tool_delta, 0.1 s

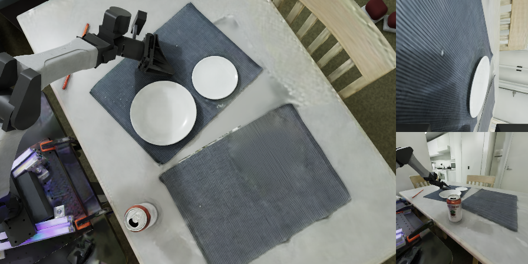R -94 802 341, 90 43 -7, 43 -90 -2, 20. Camera 836, -1 98 20, 100 1 0

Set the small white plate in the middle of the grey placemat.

R506501502500502502500
